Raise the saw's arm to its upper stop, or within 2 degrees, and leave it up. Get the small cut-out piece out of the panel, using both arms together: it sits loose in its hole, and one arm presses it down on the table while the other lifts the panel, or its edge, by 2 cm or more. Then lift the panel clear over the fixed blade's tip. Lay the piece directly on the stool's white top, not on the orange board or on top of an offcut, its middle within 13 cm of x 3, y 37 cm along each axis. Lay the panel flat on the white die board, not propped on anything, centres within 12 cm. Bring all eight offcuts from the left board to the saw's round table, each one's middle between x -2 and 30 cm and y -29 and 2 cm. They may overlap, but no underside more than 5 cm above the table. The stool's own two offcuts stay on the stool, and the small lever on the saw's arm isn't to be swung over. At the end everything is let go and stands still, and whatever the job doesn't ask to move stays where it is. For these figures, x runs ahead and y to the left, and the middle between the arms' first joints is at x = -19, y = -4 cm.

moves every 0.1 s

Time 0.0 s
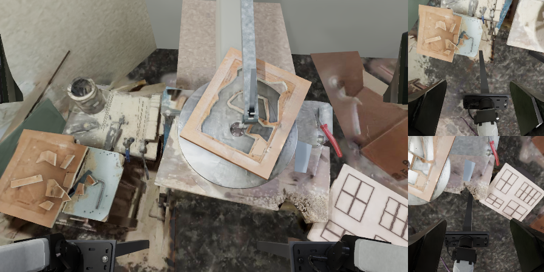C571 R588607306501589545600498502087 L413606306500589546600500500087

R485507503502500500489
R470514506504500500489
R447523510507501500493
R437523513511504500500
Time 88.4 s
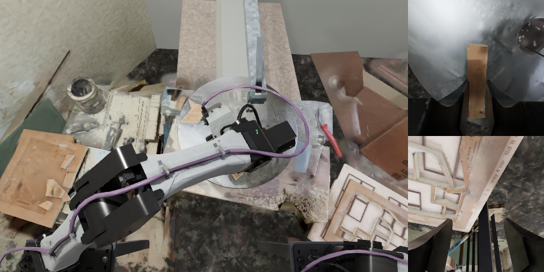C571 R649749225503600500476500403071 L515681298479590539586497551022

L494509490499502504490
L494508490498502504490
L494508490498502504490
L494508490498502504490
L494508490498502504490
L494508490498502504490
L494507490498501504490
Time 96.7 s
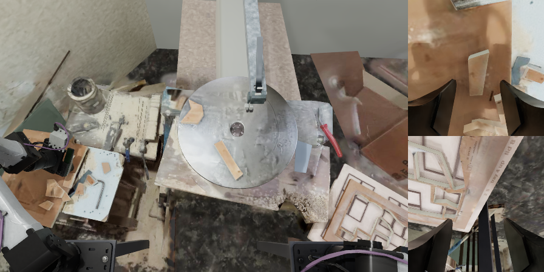C571 R649749225503600500476500403071 L371763313517591537592499460060

L502503508505502497500
L503503506504502497500
L504503504504502497500
L504503504503502497500
L504503504503502497500
L504503504503502497500
L504503503503502497500
L505503503503502497500
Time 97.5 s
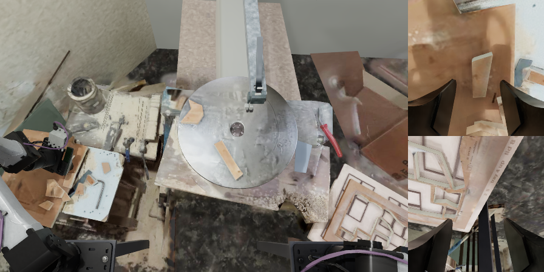C571 R649749225503600500476500403071 L371763314517591538592499460060

L505503503503502497460
L505503503503502497460
L504503502503502497461
L504503502502502498486
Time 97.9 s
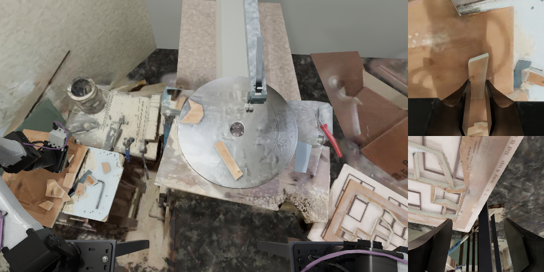C571 R649749225503600500476500403071 L371763315518590539592499460019

L503503502502502498489
L503503501502502498489
L503503501502502498489
L501498505502502498490
L498493509502502498490
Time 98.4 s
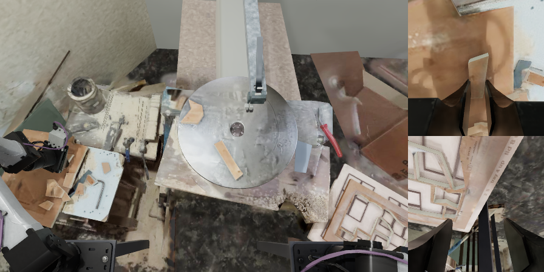C571 R649749225503600500476500403071 L371763315518590539591499459019

L497476510
L498459509
L507434505501502498490
L510410508503503499490
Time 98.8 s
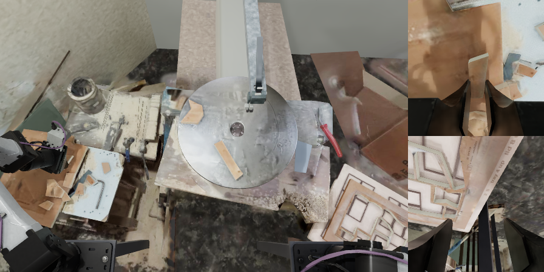C571 R649749225503600500476500403071 L373755312520591536591496459019

L525406507505504501490
L541414501505506501490
L562429490503508499490
L567437486502507499490
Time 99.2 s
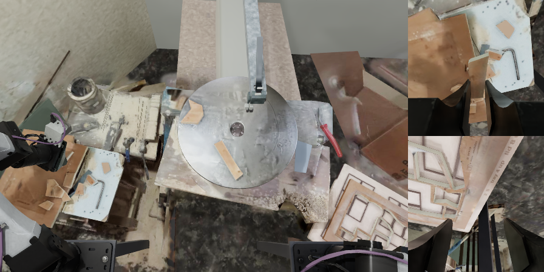C571 R649749225503600500476500403071 L387731308523591535588497452019

L563437488503505500490
L558434491505504501490
L557434492505503501490
L559436488504502501490
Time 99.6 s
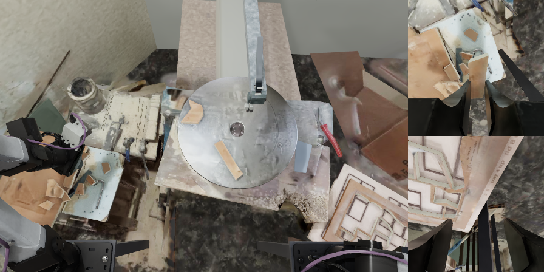C571 R649749225503600500476500403071 L408712303526590536582499443019

L562439481501502500490
L565442474499501499490
L564444469497500498490
L564447464495499498490
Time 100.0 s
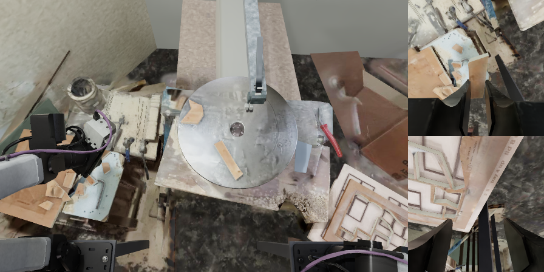C571 R649749225503600500476500403071 L430692299529587539576504435019

L562449461493498499490
L560450459492497500490
L559449464493496501490
L560446472496496501490
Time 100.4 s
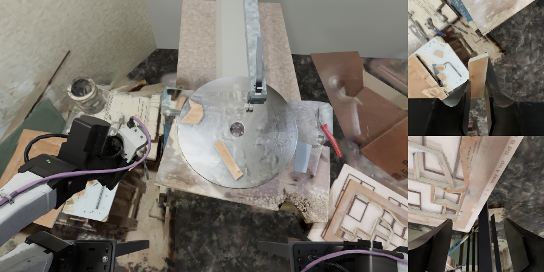C571 R649749225503600500476500403071 L453677288533589531568500427019

L563451477497495501490
L566455481498495500490
L570465488499493501490
L573473493499491501490
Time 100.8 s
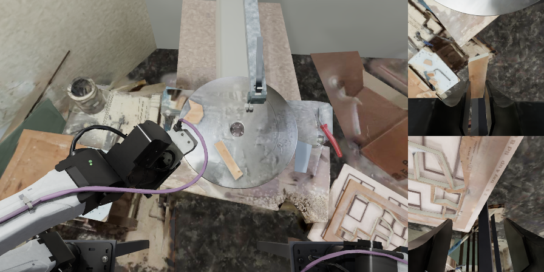C571 R649749225503600500476500403071 L478665282534590527564499423019

L576481500500490500490
L579485505502490499490
L581491509503491498490
L583494511503492498490
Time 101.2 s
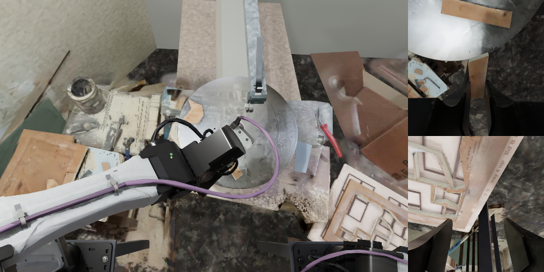C571 R649749225503600500476500403071 L505665283531591527566499425019

L581498512502493498490
L580501512502493498490
L560515508502494499490
L540528503502495499490
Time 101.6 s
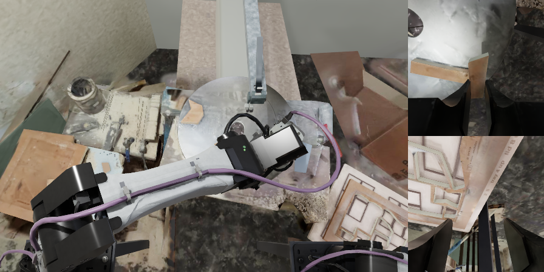C571 R649749225503600500476500403071 L529671287531591528568499427019

L516531500502496500490
L511524502503496498490
L510512503504497496490
L509507502504497495490
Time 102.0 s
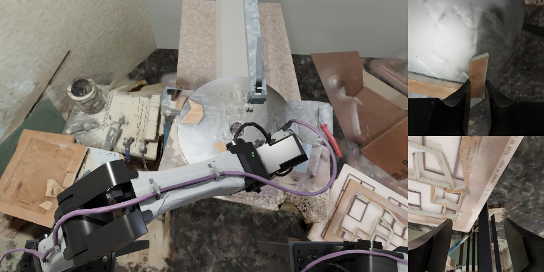C571 R649749225503600500476500403071 L531680287529592528569500428019

L507506501503498496490
L506506501503498497490
L506506500502498498490
L504507500502498498490
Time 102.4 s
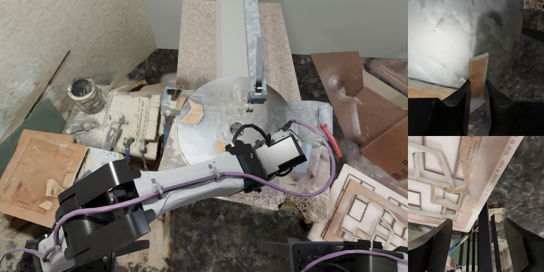C571 R649749225503600500476500403071 L532681287531591529569499428019

L502507499
L501507498
L500507498
L499507498
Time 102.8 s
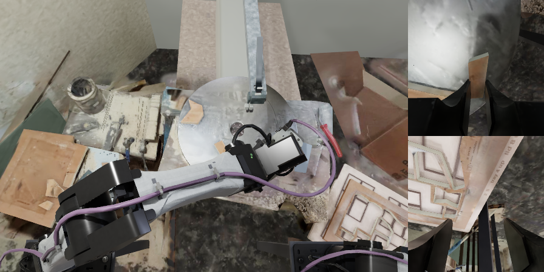C571 R649749225503600500476500403071 L533681287532590529569499428019

L498507497
L498507497
L498507497
L498507497
L498507497
L499507498501498501518
L499507499501498501518
L499490499501498501515
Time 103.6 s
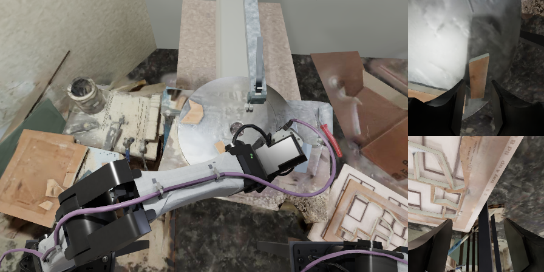C571 R649749225503600500476500403071 L533681288532590530569499428035

L499473497
L488449496
L480427496
L453430493
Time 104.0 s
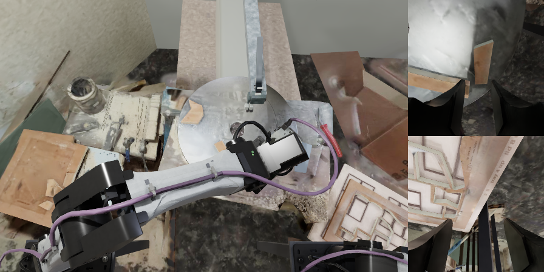C571 R649749225503600500476500403071 L530678287527592528569501428035

L433437491503499496500
L415457489502499496500
L411475492502500497500
L416487493502501496500
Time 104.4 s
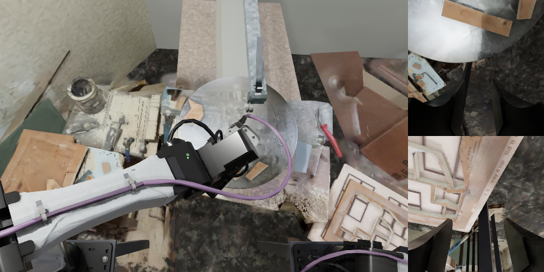C571 R649749225503600500476500403071 L500665282525592530572503431035

L421490493502502494500
L425494496503501493540
L427498498504500492540
L428509501504486493536
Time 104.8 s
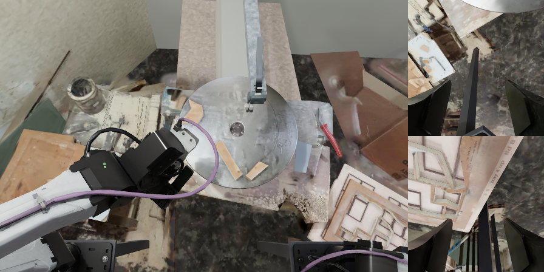C571 R649749225503600500476500403071 L475667281524592530575502434075

L429516502504472494512
L431524505504462495507
L432530508505456495500
L431534513507453496500
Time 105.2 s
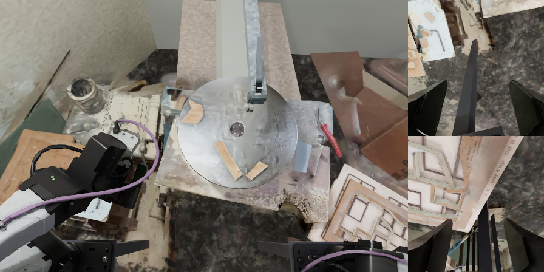C571 R649749225503600500476500403071 L446679279511593535595501468086

L432536517508452497500
L433537521510452498500
L433537524511453499500
L431539526512454501500
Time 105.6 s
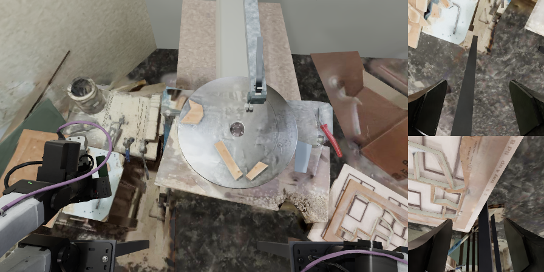C571 R649749225503600500476500403071 L422694279491594533598502521086

L429538529513455502500
L427537534514455504500
L423534540516455507500
L418533543517454509500
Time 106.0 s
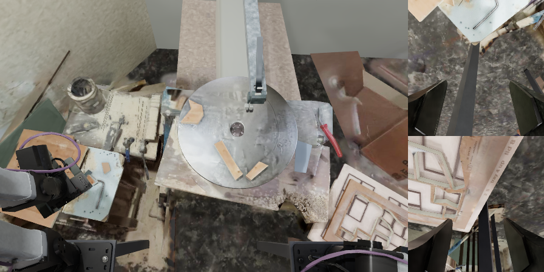C571 R649749225503600500476500403071 L403712278478596519576504565086

L411531548517453512500
L408533543515452512500
L410535533511451511500
L424538522508455509500
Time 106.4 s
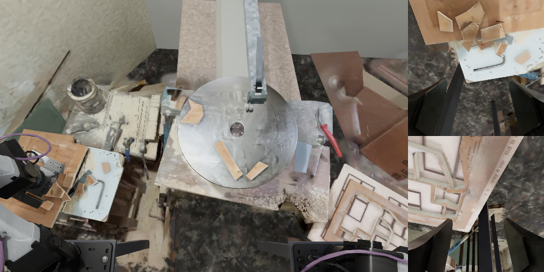C571 R649749225503600500476500403071 L377727288464592512537502593086

L438541513505460508500
L457543507503473506500
L468545503502483505500
L477541502502490505500
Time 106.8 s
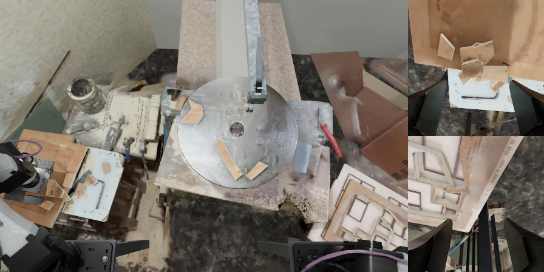C571 R649749225503600500476500403071 L366742290460592504514502599086

L480537503502494505500
L483519506503495506500
L484504507503496506500
L485494507503496506500
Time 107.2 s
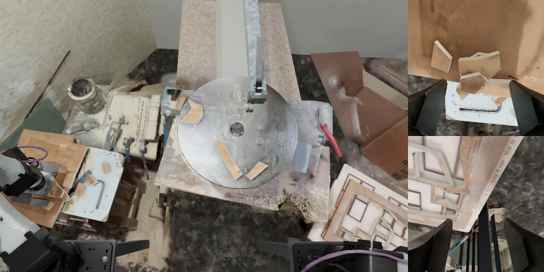C571 R649749225503600500476500403071 L364753290460592503512502599086

L486493506502496505500
L487493505502496505500
L487493505502497505500
L488494504501497504500
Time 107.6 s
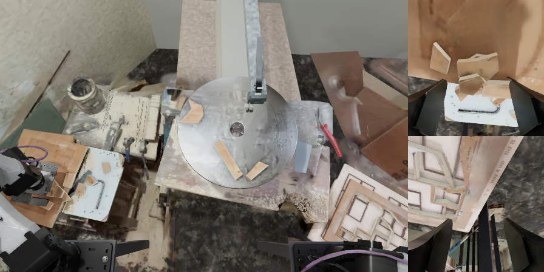C571 R649749225503600500476500403071 L364753290460591504512501599086

L488494504501496504500
L489494503501496504500
L489494502501496504500
L490494502501497504500
L490494502501497504500
L490494502501497504500
L490494502501497504500
L490494502501497504500
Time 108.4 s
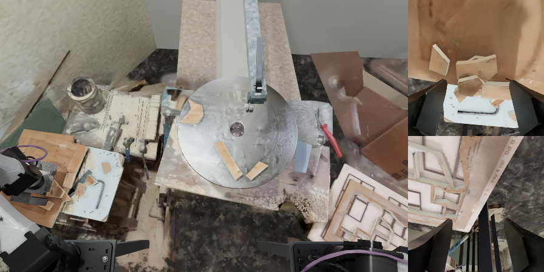C571 R649749225503600500476500403071 L363753290459591504511501599086

L491494502501497503500
L493495502501497503500
L494495503501498502500
L495495503
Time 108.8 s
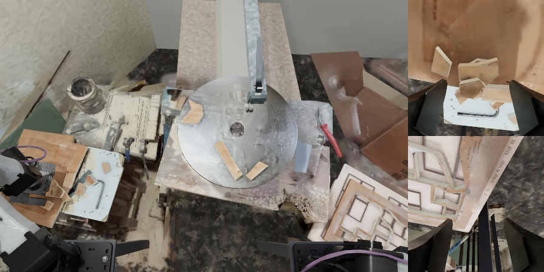C571 R649749225503600500476500403071 L362752290458591503509501600086

L496495503
L496496503
L496495504
L496495504
L496496503
L496495503
L496501502
L496507501
L497513501
L499519500
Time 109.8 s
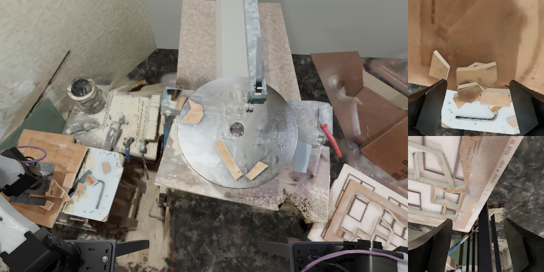C571 R649749225503600500476500403071 L361754291457590504509500600086

L501518498
L500513499
L499509501
L498507501
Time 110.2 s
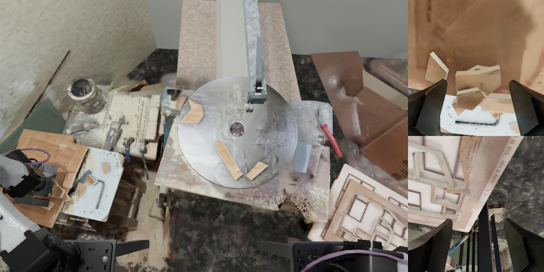C571 R649749225503600500476500403071 L361758290457590504509500600086

L499505501
L500504499
L501503499
L500503499
L501503499
L500503499
L501503499
L501503499
L501503499
L501503499
L501503499
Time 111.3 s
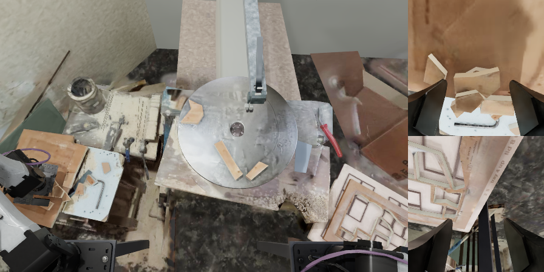C571 R649749225503600500476500403071 L361759290456590504509500600086

L501502499
hold
hold
hold
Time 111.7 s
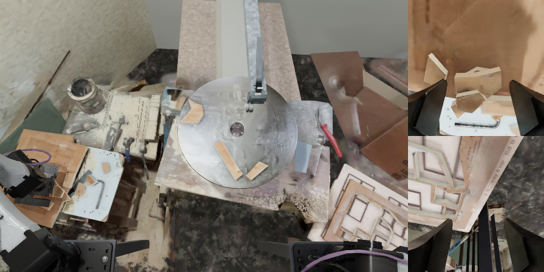C571 R649749225503600500476500403071 L361759290457590504509500600086

L500500500500499500460
L500500500500499500460
L500500500500499500472
L500500500500500500485
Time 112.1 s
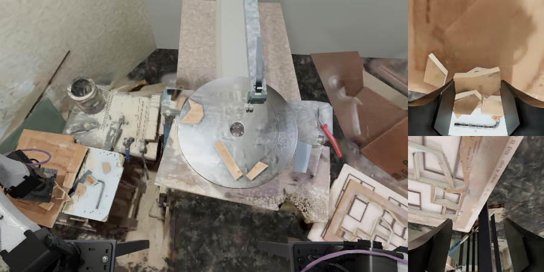C571 R649749225503600500476500403071 L361759290456590503508500600059

L500501500500500500485
L500501500500500500485
L496495503
L493490506
L493474506
L492457507
L499431511500503501490
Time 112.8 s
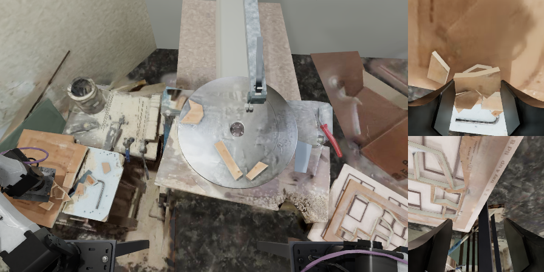C571 R649749225503600500476500403071 L361757290457590502508501600059

L505415515501506501490
L529418519500516501490
L551429522499526500490
L571441521497533498490
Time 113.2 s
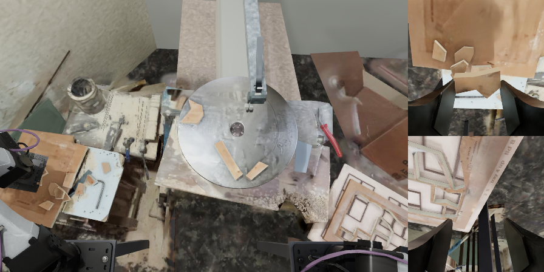C571 R649749225503600500476500403071 L368729297454588512522498598059

L576447517496535497490
L573446518497535498490
L572445520498535498490
L574445519498536497490
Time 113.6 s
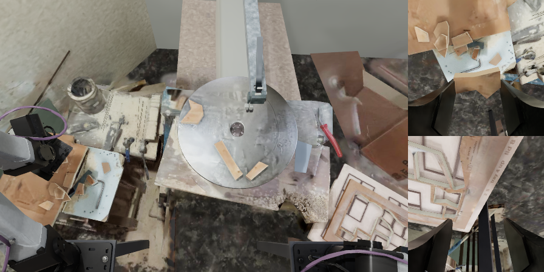C571 R649749225503600500476500403071 L390712306460588527554499584059

L576447514496536497490
L577450508494536497490
L577451505493536497490
L576449508493536497490
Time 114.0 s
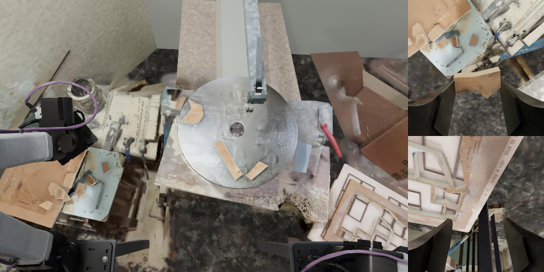C571 R649749225503600500476500403071 L413696312471588539580500560059

L575446511495536498490
L575445511495536498490
L574445508494536498490
L573445507494537499490
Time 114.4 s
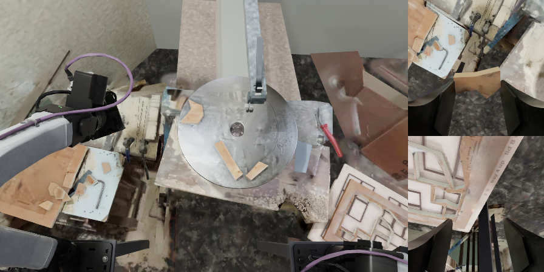C571 R649749225503600500476500403071 L434683320483588545594500534059

L574444506495538499490
L576448504495540500490
L578454502494543500490
L580468500492536501490
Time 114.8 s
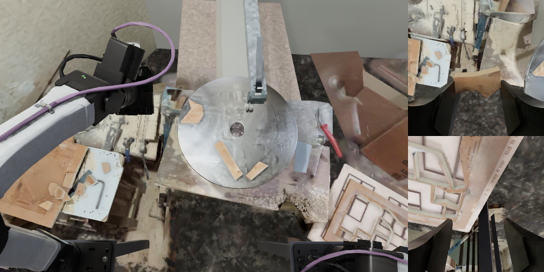C571 R649749225503600500476500403071 L461663329502586550600500495059

L582478498491529502490
L583494495492519501490
L582505493493512501490
L559527489494507500490
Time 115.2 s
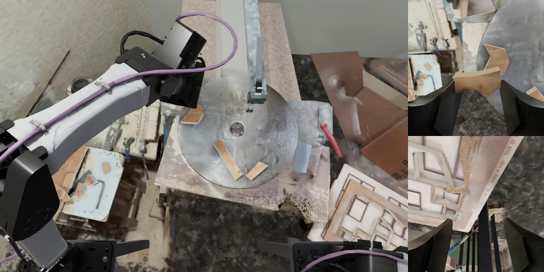C571 R649749225503600500476500403071 L488662331511588546597501475059

L537542489495503500490
L514541491496500500490
L507534497
L505522499
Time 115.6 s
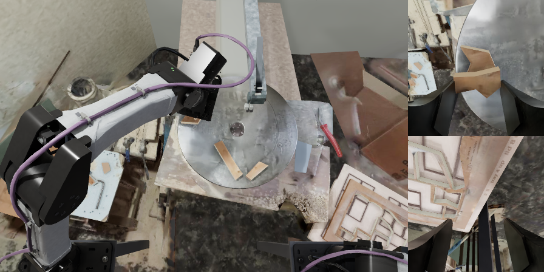C571 R649749225503600500476500403071 L493674328510591541596502473059

L505514500
L505510500
L505510500
L503511498
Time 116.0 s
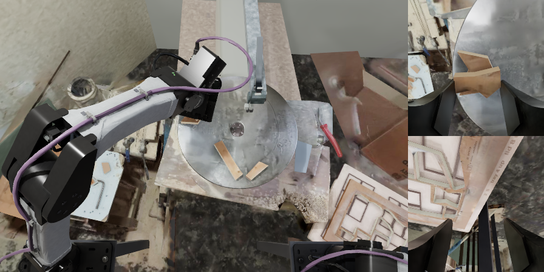C571 R649749225503600500476500403071 L494677329511590542597500474059

L502511497
L502509496
L502506496
L502506496
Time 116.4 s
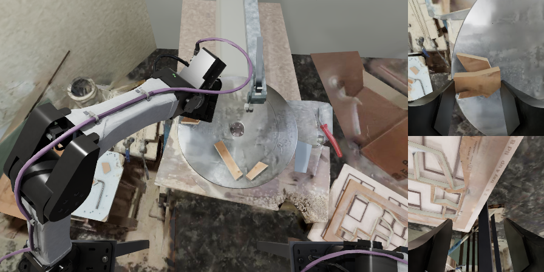C571 R649749225503600500476500403071 L495678330512590543597500474059

L501506495
L501506495
L501506495
L501506495
L501506495
L500506495
L500506495
L499506496
L500506497499500500518
L500506498499500500518
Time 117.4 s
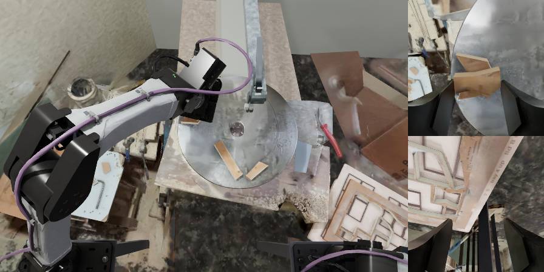C571 R649749225503600500476500403071 L494679330511590543597500474068

L500489498499500500515
L500469499
L491444498
L483422498
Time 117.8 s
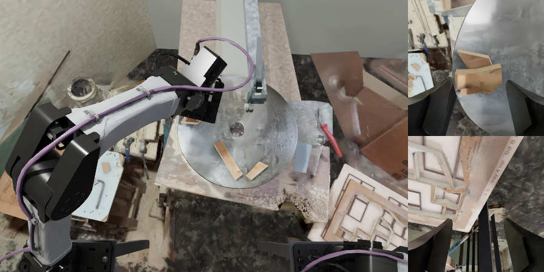C571 R649749225503600500476500403071 L494676329509591541597501474076

L457431492
L433445488502502498500
L418475480501502499495
L419500474499502499495
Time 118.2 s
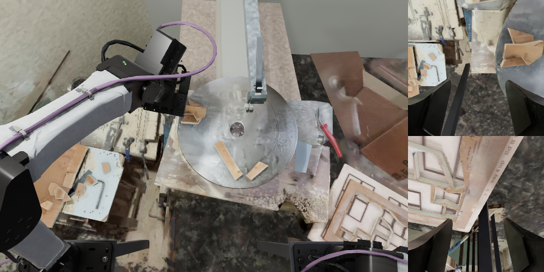C571 R649749225503600500476500403071 L471665326505591542598503481074

L431517475500502497500
L440520478503501495500
L446521483506500494500
L449522487508499494500
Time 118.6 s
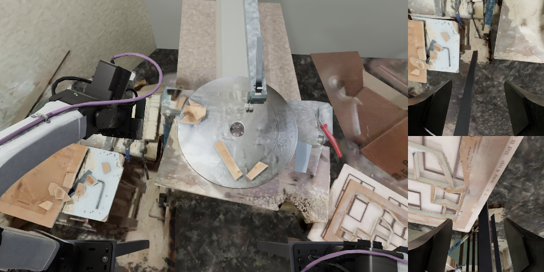C571 R649749225503600500476500403071 L446678314500593536599504489072

L451525490509500494500
L450528491510500494500
L450530493510500495500
L450529495511501495500
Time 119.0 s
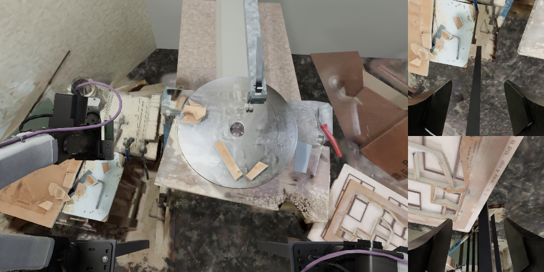C571 R649749225503600500476500403071 L427691305497594534600503499072

L450530498512501496500
L449535497511502497500
L448539494509503498500
L446538496510504499500
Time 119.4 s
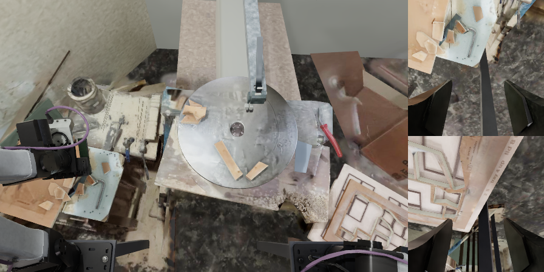C571 R649749225503600500476500403071 L405707295495594534599501512072

L443537499512504500500
L441537500512504501500
L441538500512504501500
L437539504512505502500
